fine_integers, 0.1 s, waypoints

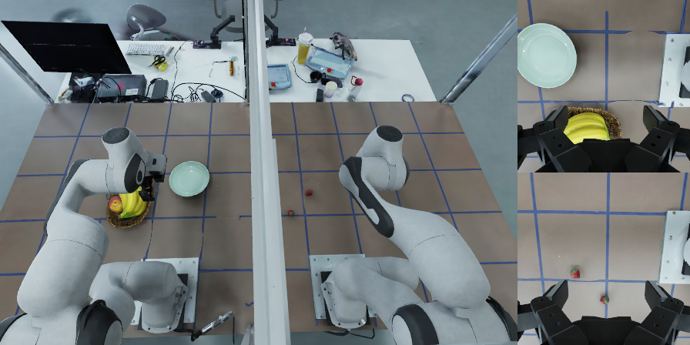R 329 -372 321, -1 -1 -100, -100 -1 1, 85. L 329 374 318, -2 0 -100, -100 -1 2, 85. Camera -101 12 1244, 47 -3 -88, -2 -100 2
32922,-37179,32059,22262,-21948,-85,8500,32932,37404,31768,22286,-22021,-216,8488

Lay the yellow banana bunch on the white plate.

32922,-37179,32059,22262,-21948,-85,8500,34033,40095,29949,24216,-19915,-97,8488
